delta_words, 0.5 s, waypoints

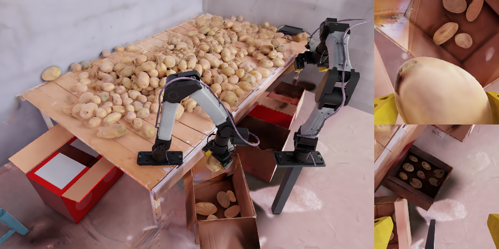R 549 575 1021, 2 90 44, 100 -2 0, 94. L 128 889 750, -10 99 7, 70 12 -71, 78. Camera 1325, 0 66 75, 100 0 0

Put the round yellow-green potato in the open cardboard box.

R right 0 L right 21 down 182 near 42 tipnear 4 ccw 4 tipright 5 close 41
